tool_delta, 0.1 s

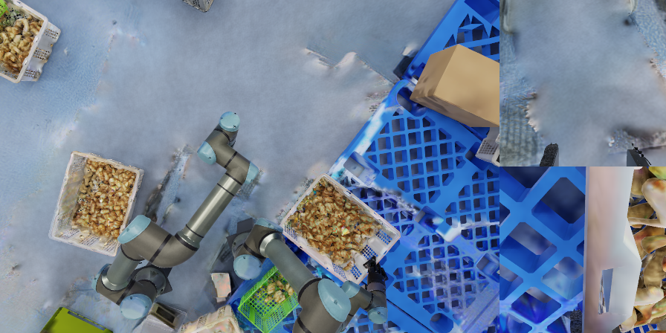R 623 1438 -645, 31 88 37, -79 2 62, 16. L -105 1404 -135, -17 87 -47, -81 15 57, 48. Camera 1749, 1 99 -13, 100 -1 0

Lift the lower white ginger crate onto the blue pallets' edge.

R500490497501500500484 L500500500500500500499
